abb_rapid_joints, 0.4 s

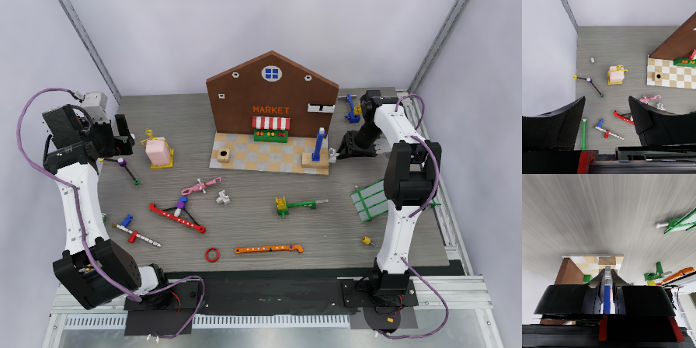R joints -1 122 102 -68 -10 95, 422 -244 69, 1 18 -98, -100 9 0, 11. L joints 23 76 76 -36 20 14, 360 411 257, 82 -1 -57, 0 -100 2, 86. Camera -162 7 966, 50 1 -87, -1 -100 -2
T_ROB_R: MoveAbsJ [-0.8,122.4,101.8,-67.9,-10.2,94.6], vmax, fine, tool0;
T_ROB_R: g_MoveTo 10.7;
T_ROB_L: MoveAbsJ [23.5,76.4,75.6,-36.5,20.3,13.8], vmax, fine, tool0;
T_ROB_L: g_MoveTo 86.2;

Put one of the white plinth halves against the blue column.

T_ROB_R: MoveAbsJ [0.4,123.4,100.6,-65.5,-10.2,96.2], vmax, fine, tool0;
T_ROB_R: g_MoveTo 0.0;
